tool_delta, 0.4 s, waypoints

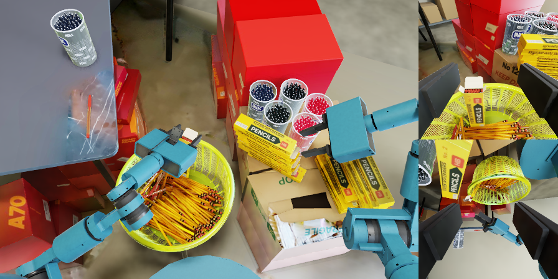R 253 760 415, -74 67 4, -6 0 -100, 54. L -62 837 487, 46 46 76, 86 -3 -51, 63. Camera 1507, 0 87 49, 100 0 0

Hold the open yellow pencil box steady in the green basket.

R497501503500500501501 L394472521497496501499
